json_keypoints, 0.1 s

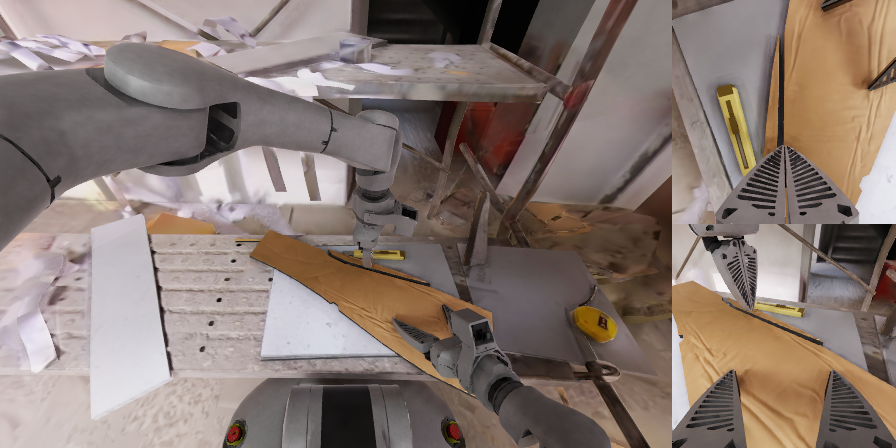R 348 -182 25, 79 21 -57, 26 -97 0, 119. L 482 -68 50, -1 -3 -100, -96 28 0, 0. Base. Camera 50 23 630, 71 -1 -71, -1 -100 0
{"right": {"points": [252.6, -207.3, 94.0, 329.7, -114.6, 25.5, 365.7, -248.7, 25.3]}, "left": {"points": [483.7, -63.9, 169.6, 472.8, -64.8, 49.7, 492.0, -70.4, 49.7]}, "base": [0.0, 0.0, 0.000]}

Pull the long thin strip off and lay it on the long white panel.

{"right": {"points": [252.6, -207.2, 94.0, 329.8, -114.6, 25.7, 365.7, -248.6, 25.4]}, "left": {"points": [486.2, -84.9, 168.9, 475.4, -85.8, 48.9, 494.5, -91.7, 48.9]}}
